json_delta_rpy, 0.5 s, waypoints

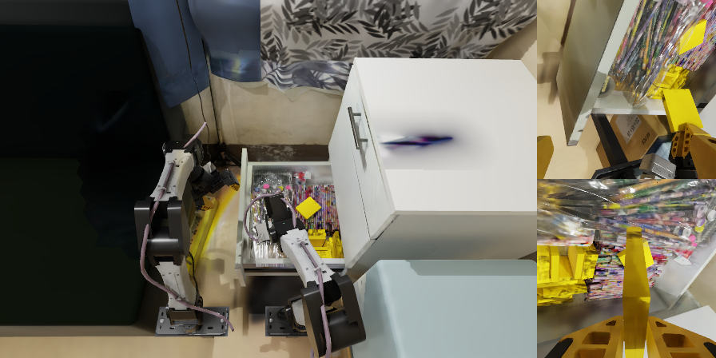R 284 -130 411, 51 -19 -84, 84 33 43, 12. L 350 84 467, -5 -49 -87, 41 -80 43, 90. Camera -117 -44 1299, 54 -2 -84, 0 -100 2

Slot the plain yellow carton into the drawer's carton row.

{"right": {"position": {"x": 9.9, "y": -70.4, "z": -20.9}, "rotation": {"roll": 3.2, "pitch": 16.7, "yaw": -10.1}, "grip": 0.00}, "left": {"position": {"x": 0.2, "y": 17.8, "z": 3.0}, "rotation": {"roll": 0.5, "pitch": 0.0, "yaw": 0.1}, "grip": 0.96}}
